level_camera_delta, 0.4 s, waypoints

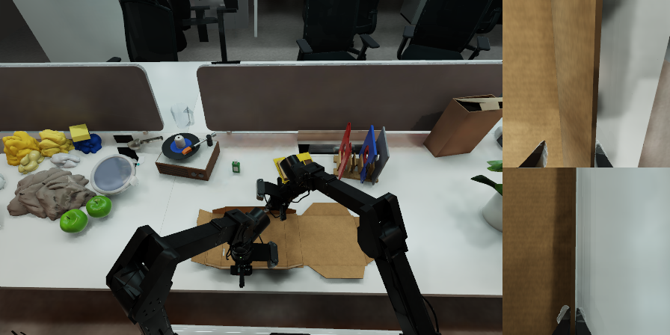R 43 780 493, -59 81 -1, 1 2 100, 3. L -42 785 294, -2 100 -2, 0 -2 -100, 28. Camera 819, -1 75 66, 100 2 0

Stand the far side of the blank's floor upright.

R504502499499500498497 L495447518505498495472
